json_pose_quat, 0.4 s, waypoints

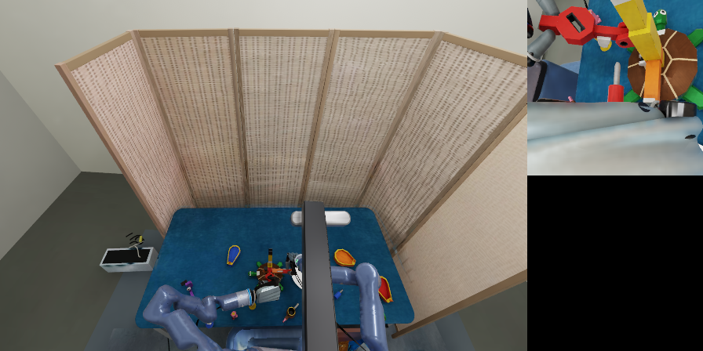R 409 -27 139, -48 49 -73, 87 13 -48, 15, tips -32 87 128, -30 126 130, -28 83 92, -42 84 79, -72 97 93. L 329 64 184, 73 -3 -69, -6 -100 -2, 13, tips 15 86 121, 13 123 123, 15 85 84, 29 85 71, 58 99 87. Camera -56 73 1302, 70 4 -72, 5 -100 0
{"right": {"position": [0.409, -0.027, 0.139], "rotation": [0.367, -0.658, -0.657, -0.003], "gripper": 0.015, "thumb": [-0.032, 0.087, 0.128], "index": [-0.030, 0.126, 0.130], "middle": [-0.028, 0.083, 0.092], "ring": [-0.042, 0.084, 0.079], "little": [-0.072, 0.097, 0.093]}, "left": {"position": [0.329, 0.064, 0.184], "rotation": [0.003, 0.918, -0.029, 0.395], "gripper": 0.013, "thumb": [0.015, 0.086, 0.121], "index": [0.013, 0.123, 0.123], "middle": [0.015, 0.085, 0.084], "ring": [0.029, 0.085, 0.071], "little": [0.058, 0.099, 0.087]}}

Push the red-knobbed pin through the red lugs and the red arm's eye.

{"right": {"gripper": 0.000, "index": [-0.030, 0.126, 0.129]}, "left": {"position": [0.331, 0.063, 0.184], "rotation": [0.004, 0.918, -0.028, 0.395], "gripper": 0.000, "thumb": [0.016, 0.085, 0.121], "index": [0.013, 0.122, 0.123]}}
